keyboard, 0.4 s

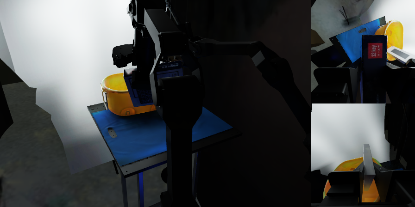R 27 325 1005, -52 38 76, 84 36 40, 12. L -42 287 677, -11 91 40, -4 -40 91, 28. Camera 556, 0 48 88, 100 0 0

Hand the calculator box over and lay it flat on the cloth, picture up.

R> a7 f23 w2 q2 l5 x12 L> d6 r18 s11 i3 e3 l1 x28
